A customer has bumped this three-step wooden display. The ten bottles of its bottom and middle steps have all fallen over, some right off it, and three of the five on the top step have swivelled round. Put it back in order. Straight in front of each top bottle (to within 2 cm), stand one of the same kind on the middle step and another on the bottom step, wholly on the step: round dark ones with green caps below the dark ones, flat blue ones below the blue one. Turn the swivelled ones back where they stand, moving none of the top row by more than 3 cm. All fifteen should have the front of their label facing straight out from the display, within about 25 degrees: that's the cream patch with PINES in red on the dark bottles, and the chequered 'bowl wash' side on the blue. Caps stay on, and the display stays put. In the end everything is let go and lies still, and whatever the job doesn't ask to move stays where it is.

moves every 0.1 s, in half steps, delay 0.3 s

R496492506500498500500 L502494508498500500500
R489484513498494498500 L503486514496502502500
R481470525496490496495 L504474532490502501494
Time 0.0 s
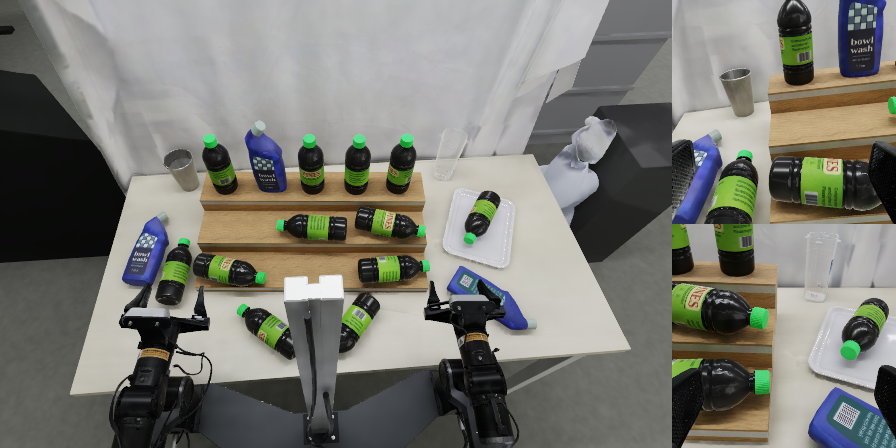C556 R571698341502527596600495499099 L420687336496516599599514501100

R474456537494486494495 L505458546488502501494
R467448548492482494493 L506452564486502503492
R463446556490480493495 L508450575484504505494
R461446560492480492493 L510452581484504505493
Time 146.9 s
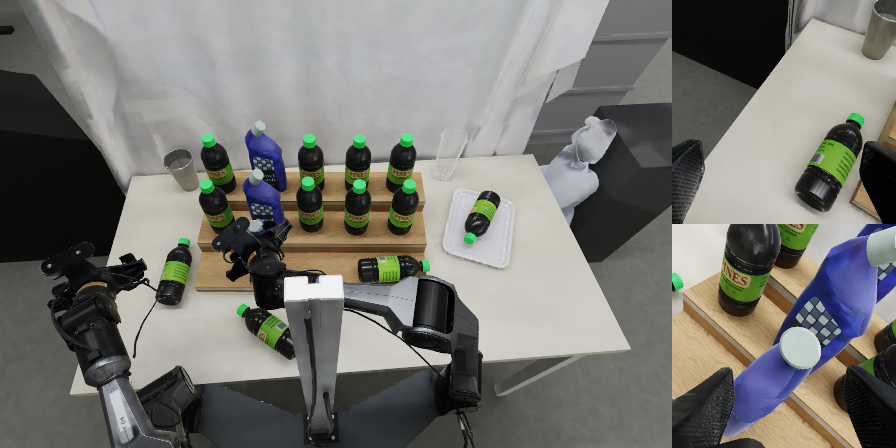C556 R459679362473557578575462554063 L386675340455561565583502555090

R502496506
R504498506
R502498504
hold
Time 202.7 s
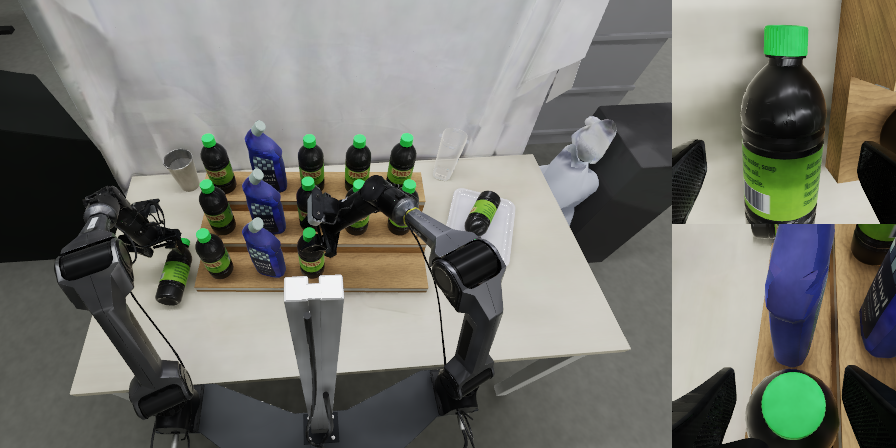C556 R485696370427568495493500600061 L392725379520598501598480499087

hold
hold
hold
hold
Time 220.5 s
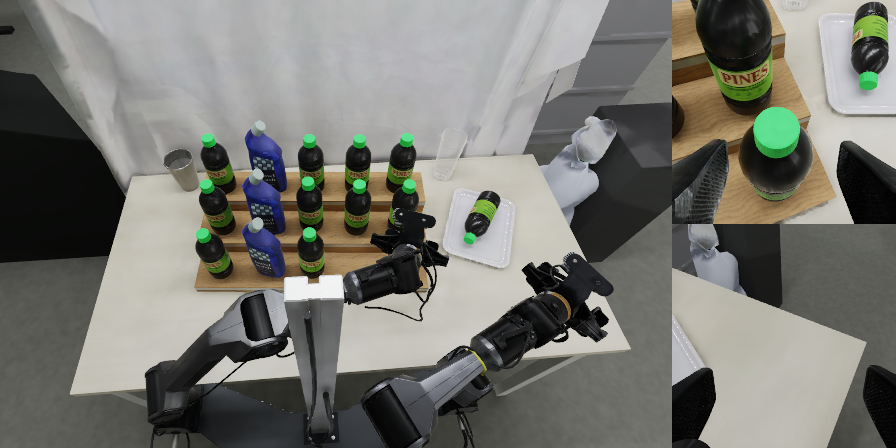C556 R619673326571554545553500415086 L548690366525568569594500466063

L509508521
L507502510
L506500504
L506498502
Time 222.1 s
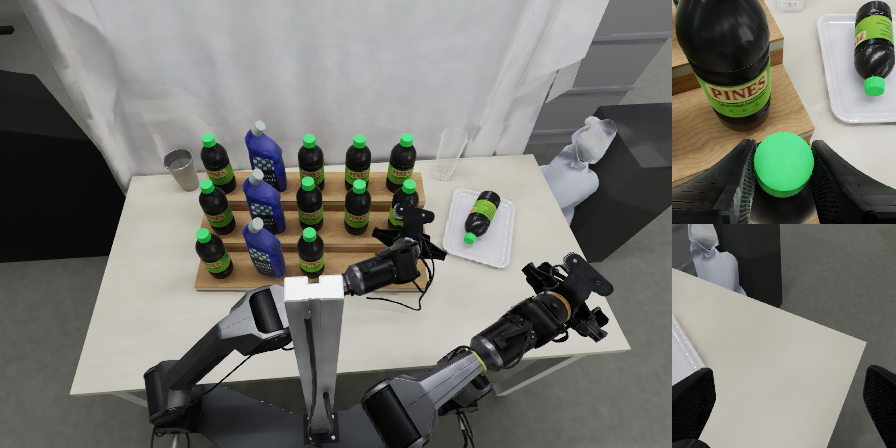C556 R619673326571554545553500415086 L550695372529567568592500461031

L521414491515554483490
L519414491515554483490
L514414495517554485490
L512414499517554485490
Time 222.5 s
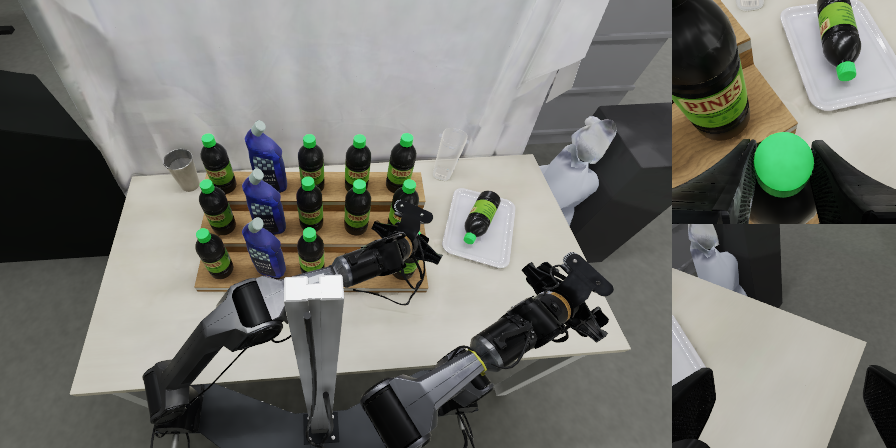C556 R619673326571554545553500415086 L552695371543567560581499442031

L510414499517554485490
L508416500517552483490
L506418498515552483490
L506422496513550485490
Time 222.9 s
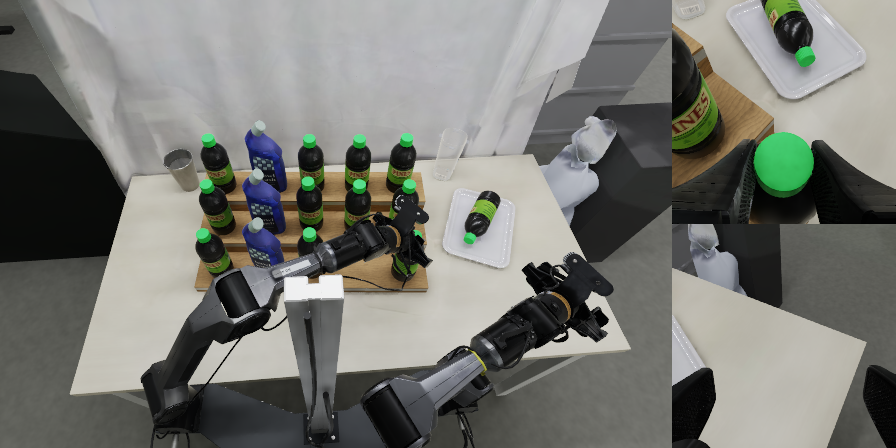C556 R619673326571554545553500415086 L552695370559568543560499420031

L506426494511550487490
L506430492511550489490
L506434492509546488490
L506436494509542488490
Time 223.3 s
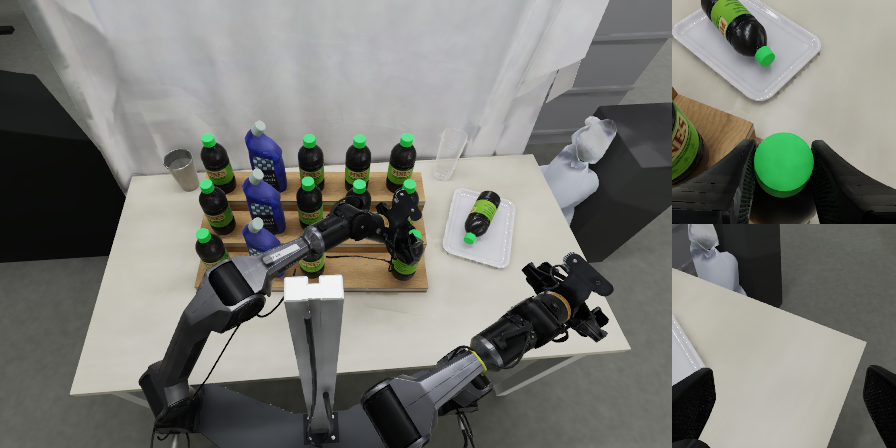C556 R619673326571554545553500415086 L552694370571567522530499405031

L506434498509532486490
L506432498509524484490
L504444496507514486490
L504454494505508490490
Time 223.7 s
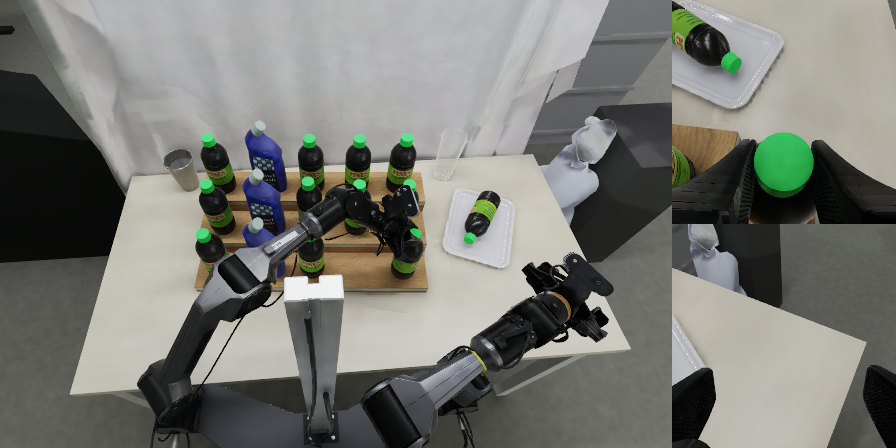C556 R619673326571554545553500415086 L552694370574567505507499400031

L504466492502504492490
L504472492500504494490
L504474494500502494490
L502480494
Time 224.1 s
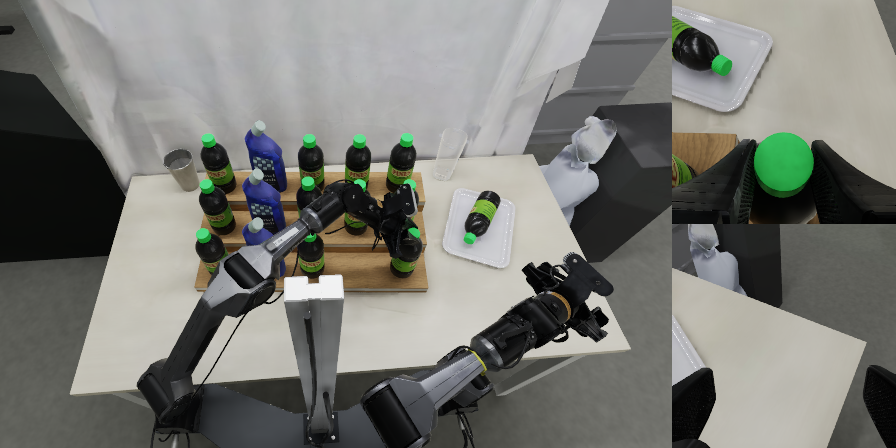C556 R619673326571554545553500415086 L552695371574567501501500400031

L502484492500502496490
L502490492
L500494492498502498490
L500500492498502500490
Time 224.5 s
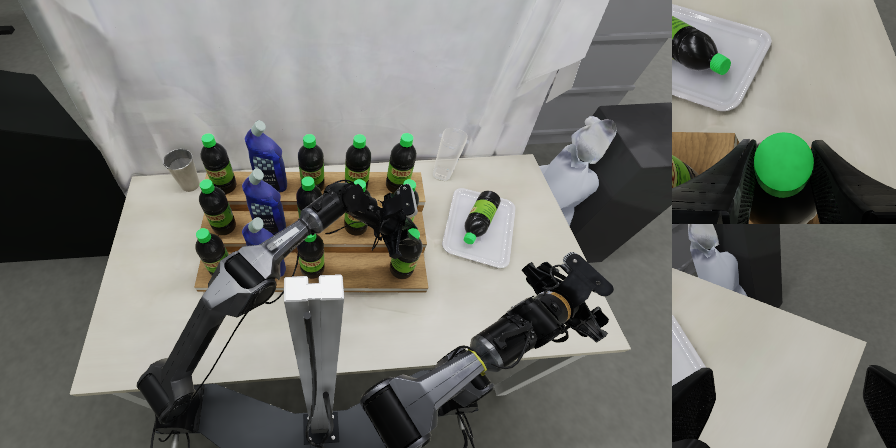C556 R619673326571554545553500415086 L552695371574567501501500400031

L500504492
L500502492
L500502492
L500502492498502502532
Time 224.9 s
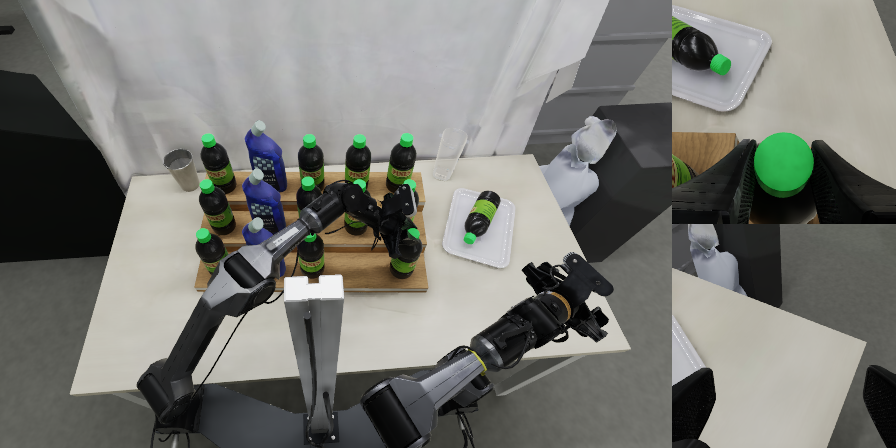C556 R619673326571554545553500415086 L552695371574567501501500400031

L500502492498502502532
L500502492498502500524
L500502494498502500505
L498502494
L500498496
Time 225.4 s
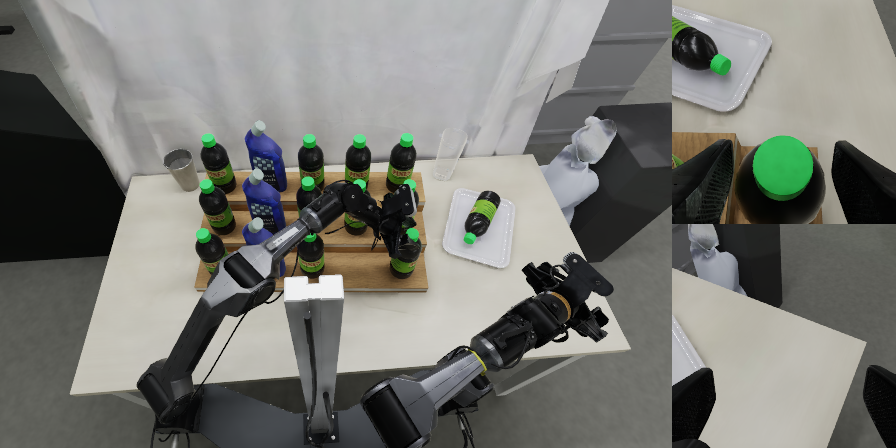C556 R619673326571554545553500415086 L552695371574567501501500400061

L500500496
L500498496
hold
hold
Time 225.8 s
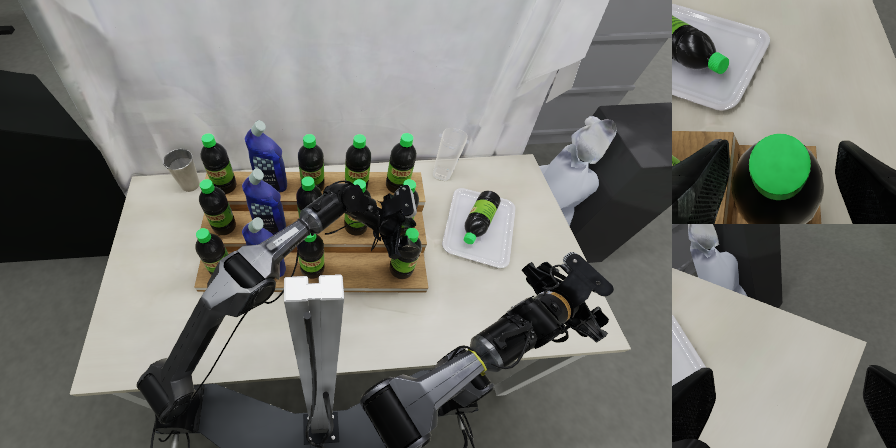C556 R619673326571554545553500415086 L552696370574567500501499400061

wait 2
L500498504500494500500
L501496510500488498500
L501496516500476498500
L503496518502466498500
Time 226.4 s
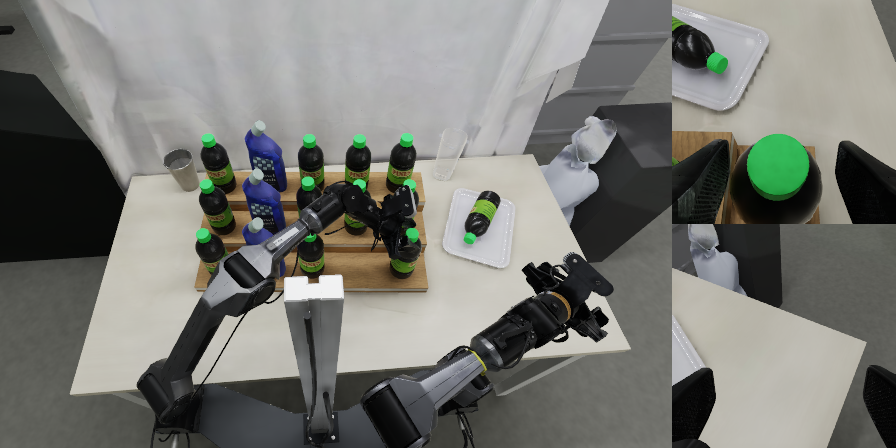C556 R619673326571554545553500415086 L551696370574567499501499400061

L503496516502458498500
L503496516502452498500
L503496514502450498500
L501494514502450498500
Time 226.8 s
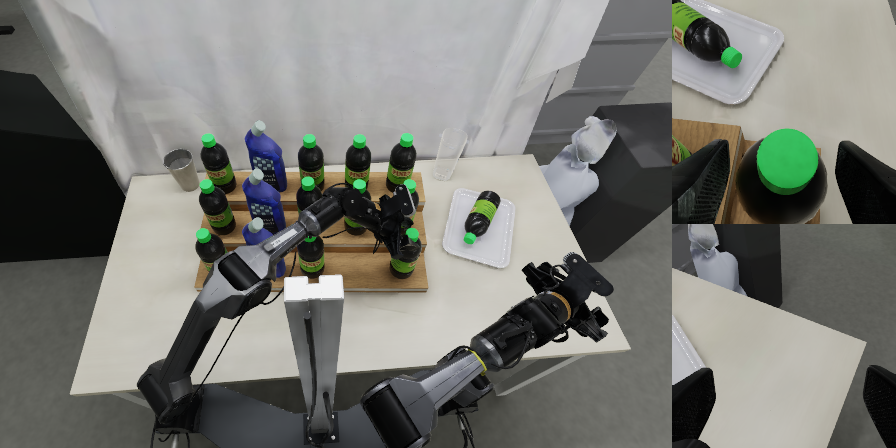C556 R619673326571554545553500415086 L551696372574567508513498401061

L499494512502450498500
L499492510502450496500
L499492510502450496500
L502492508502452496500
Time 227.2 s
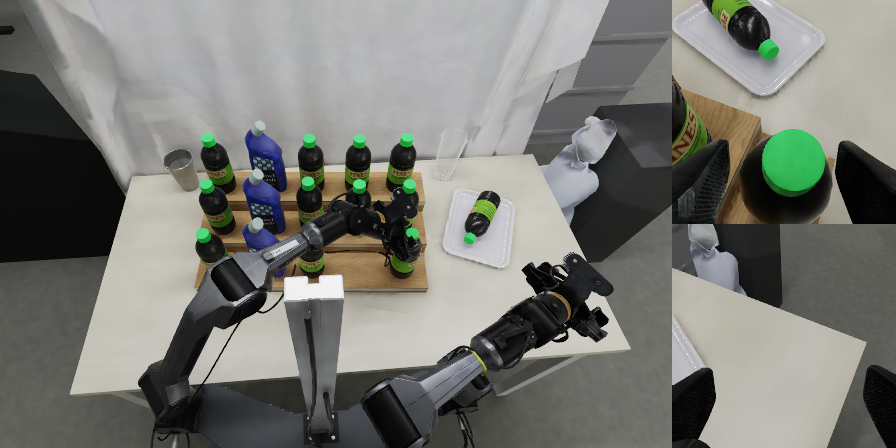C556 R619673326571554545553500415086 L551697373568568527538498408061

L502492506502452496500
L502492506504454496500
L502492502502458498500
L504494502502462498500
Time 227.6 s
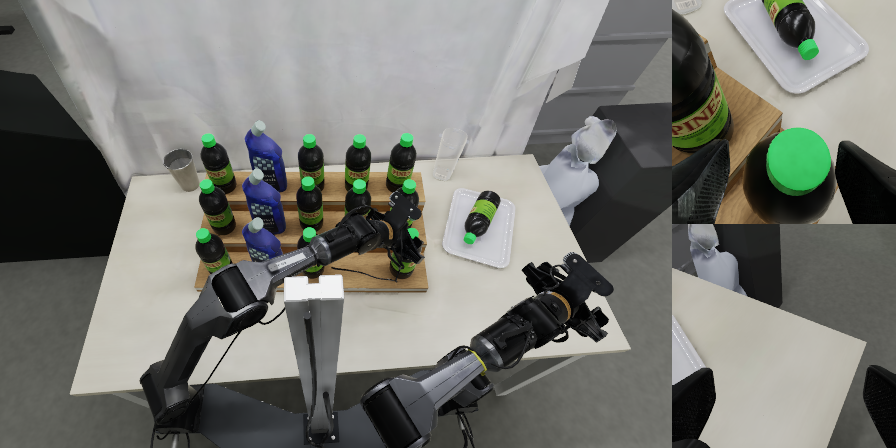C556 R619673326571554545553500415086 L550697373556569546565498424061

L508500500502470498500
L510502499502476498500
L508502500504486500500
L506500502504492500500
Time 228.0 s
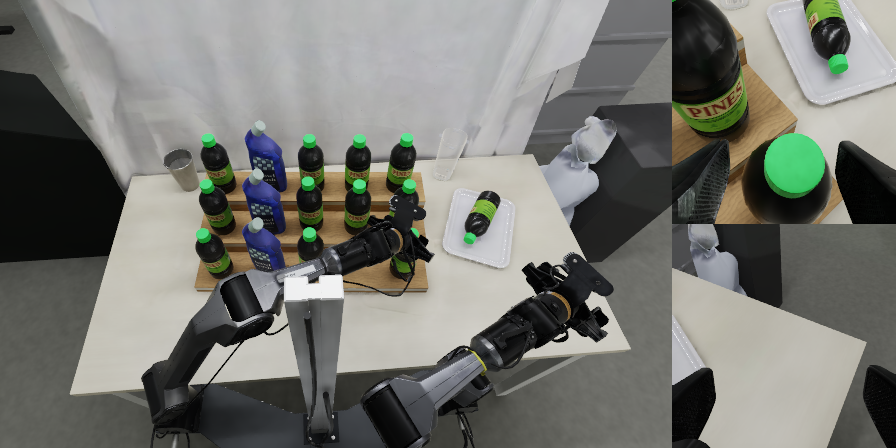C556 R619673326571554545553500415086 L550695373546568557579498438061

L506500504
L506500504
L506500502504500500460
L506500502504500500460
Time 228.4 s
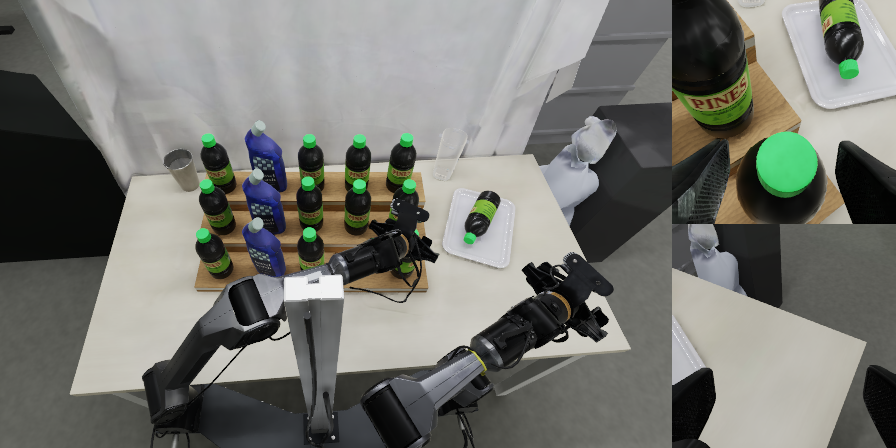C556 R619673326571554545553500415086 L550695373541568560583498445061

L506500502502500500460
L504500502502500500476
L502500502500500500476
L502500502500500500476
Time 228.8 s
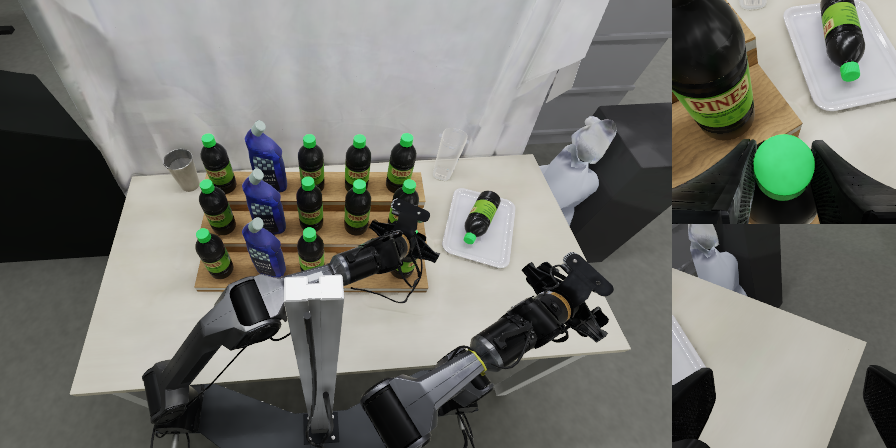C556 R619673326571554545553500415086 L550695373541567561584499445030

L506488500502508498490
L508478498504514494490
L514456497507526490490
L518434493509532484490
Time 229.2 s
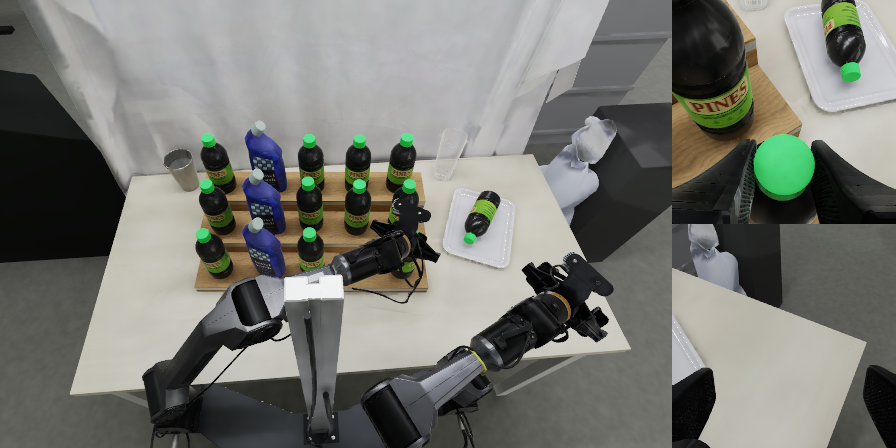C556 R619673326571554545553500415086 L551695373541567562584499445030

L521420491511542483490
L521408491513546481490
L516410493515550483490
L512412495515550481490
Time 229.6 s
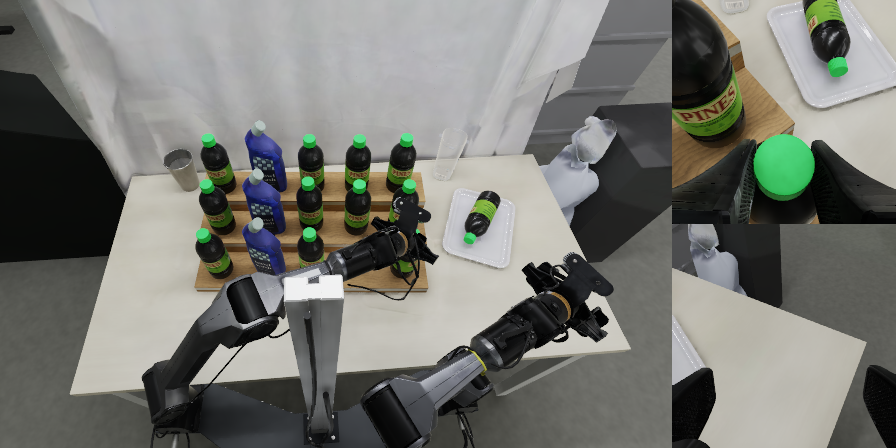C556 R619673326571554545553500415086 L552695373549568555575500434030

L510414499515550481490
L506416502515548481490
L504418502515548483490
L502422500513548485490
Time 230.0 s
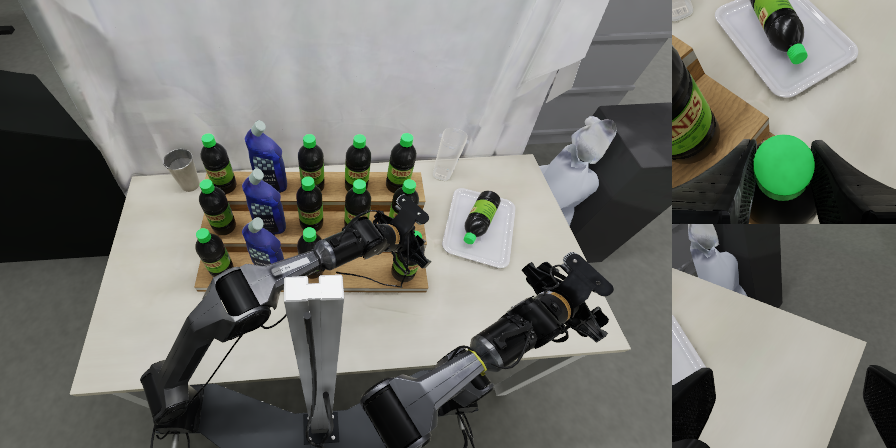C556 R619673326571554545553500415086 L553695370562569538552499415030

L504424500511546485490
L504426500511546485490
L504428500509540484490
L504428502509536484490
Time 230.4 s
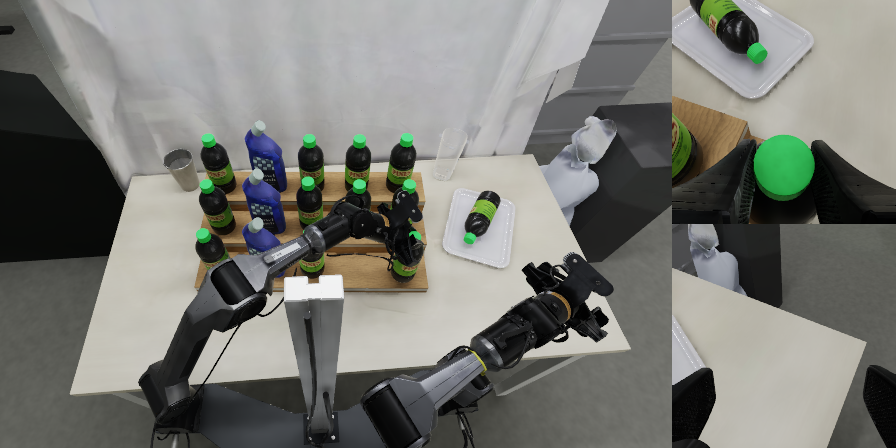C556 R619673326571554545553500415086 L552695369571568518526499403030

L506426504509526482490
L506426506509520482490
L506438504507512484490
L504448502505506486490
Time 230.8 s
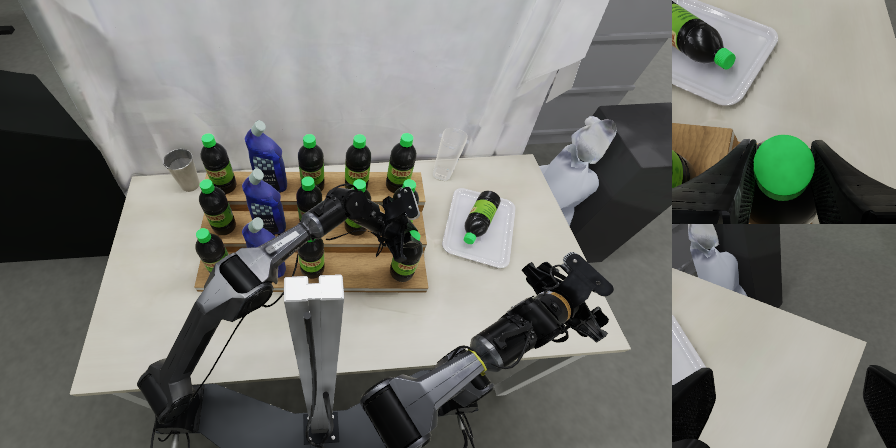C556 R619673326571554545553500415086 L552695369573568503505499400030

L504460500503502488490
L504466500503502488490
L504472500503500490490
L502478500500500492490
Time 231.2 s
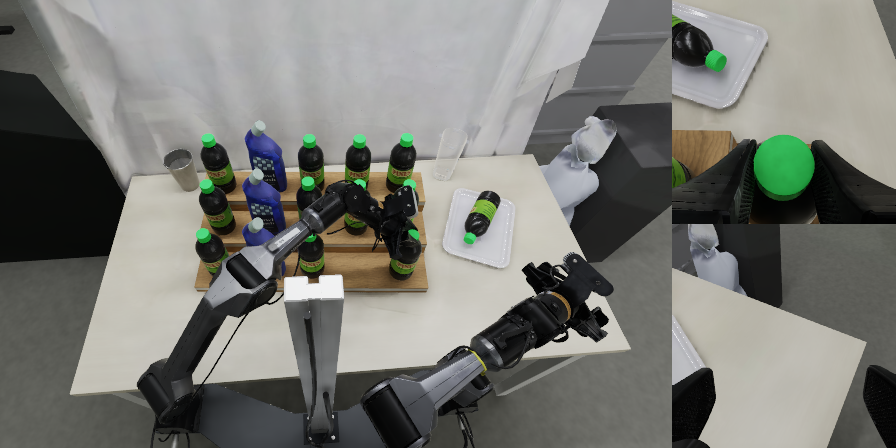C556 R619673326571554545553500415086 L552695370573569500500500400030

L502484500500500494490
L502488500
L502494500498500496490
L500498500
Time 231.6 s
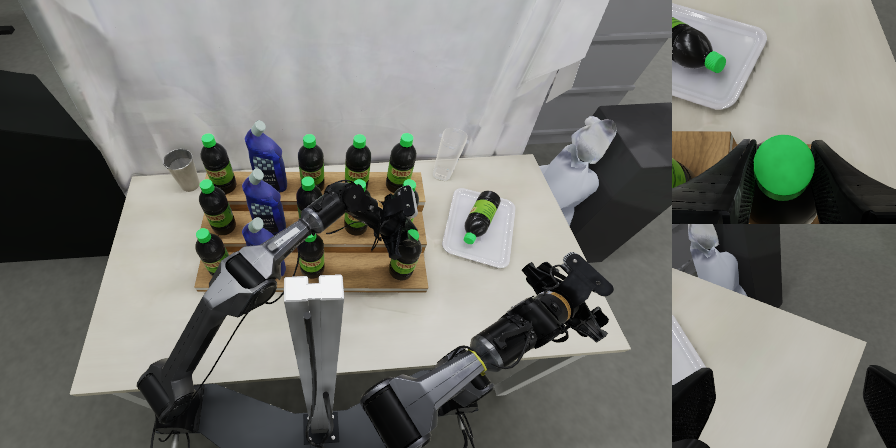C556 R619673326571554545553500415086 L552695370573568499499500400030

L500502500
hold
hold
L500500500498500498532
L500500500500500498532
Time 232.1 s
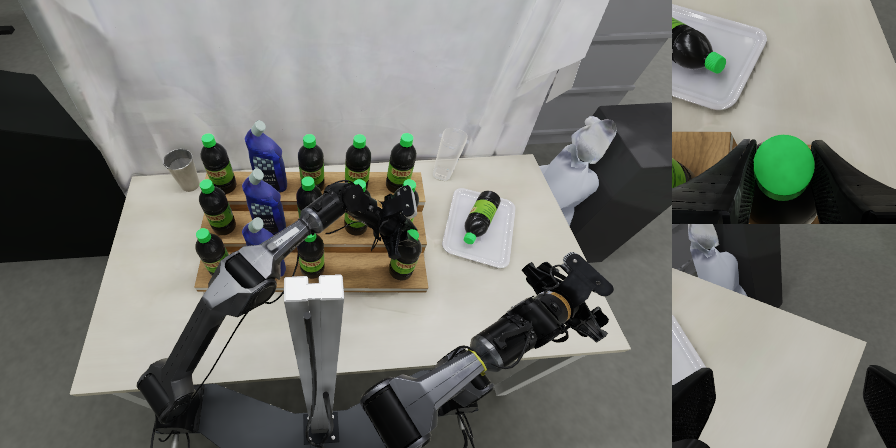C556 R619673326571554545553500415086 L551695370574568499499499400030

L500500500500500500524
L500496498498500500505
L500492498
L500494498
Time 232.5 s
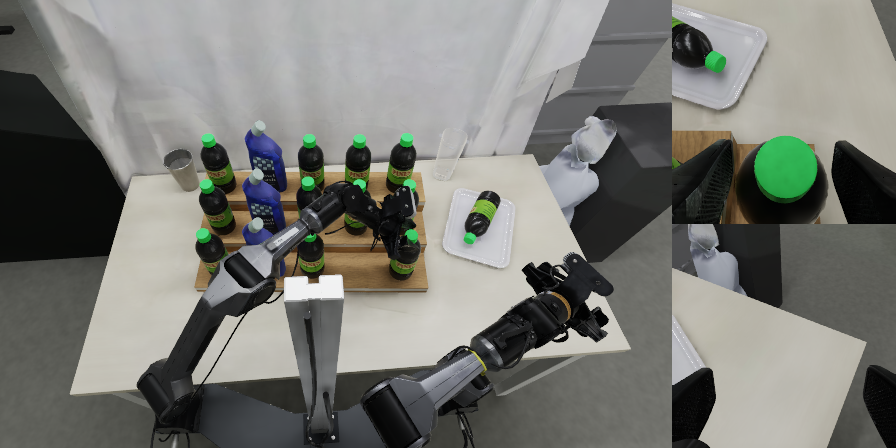C556 R619673326571554545553500415086 L551696370574568499499499400061

L502494498
L500496498
hold
L498504498
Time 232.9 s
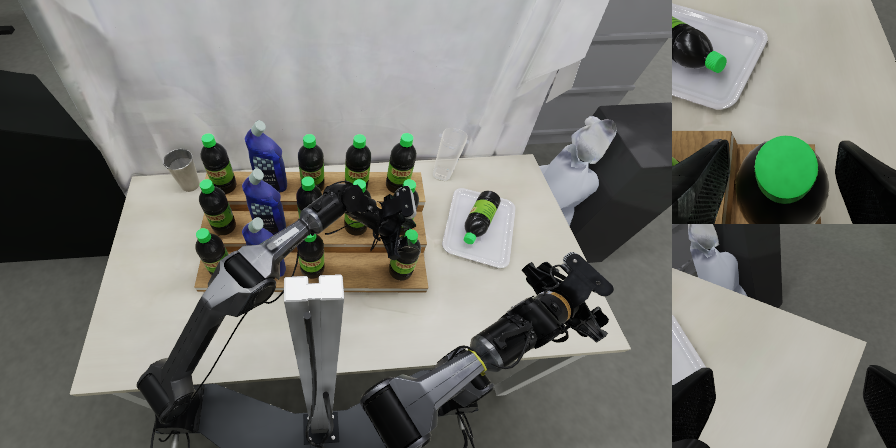C556 R619673326571554545553500415086 L552696370574567499499500400061

L500504498
hold
hold
hold
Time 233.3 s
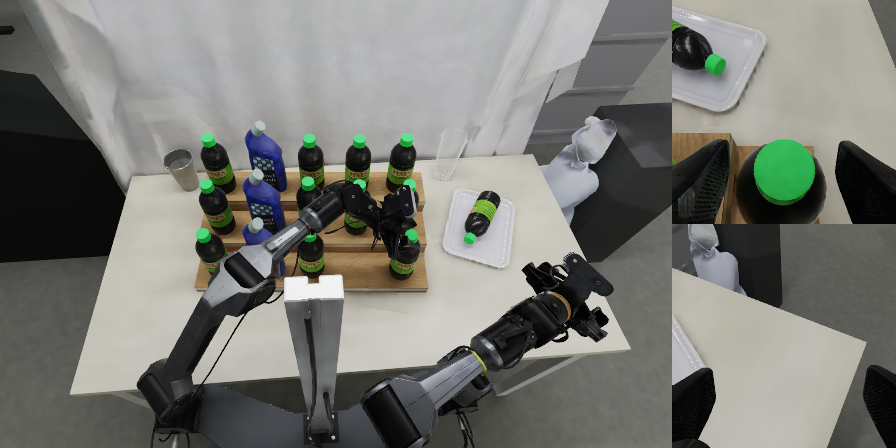C556 R619673326571554545553500415086 L552695370574567499499499400061

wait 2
R502504506 L492494500
R505510512498498502500 L486490499500502498500
R507518526496494506500 L472478500502500500500
R508526538494490506500 L460464504
R503532556494484508500 L442454503502490500500
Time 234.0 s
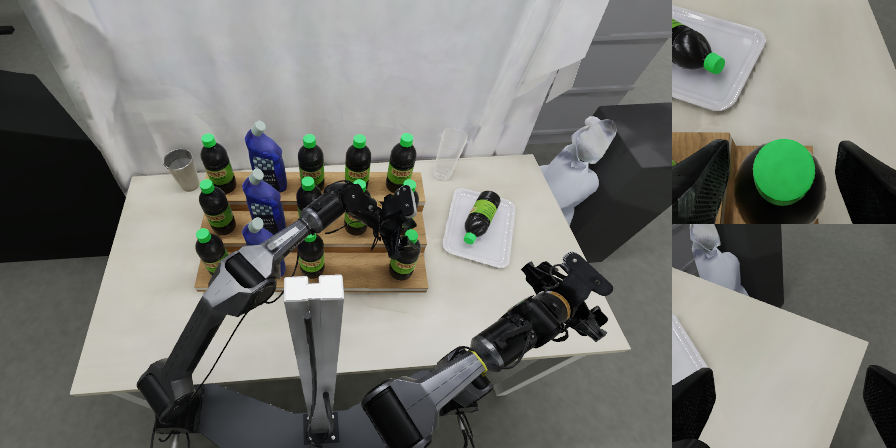C556 R619673327571554545553501416086 L551696369574568498499498400061

R500534566492482508500 L430452500500482502500
R498538572492482508500 L424458498500474504505
R498538574492484508500 L424460502502472504505
R496536574492484506500 L420468502502470504505
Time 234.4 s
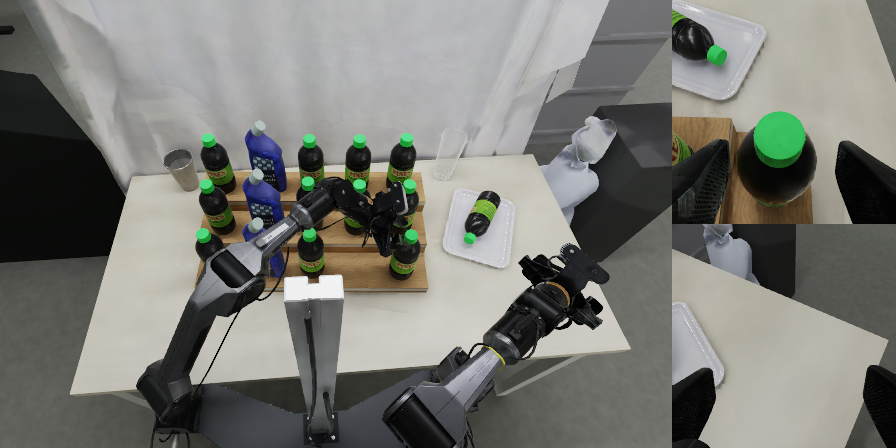C556 R620677334565559548559501419086 L544691369573568499501497400061

R494534576492484504500 L418472502502470504500
R494532576492486502500 L416476501502470502500
R492532576492486502500 L416476501502470502500
R492532574492488502500 L416480499502470502500
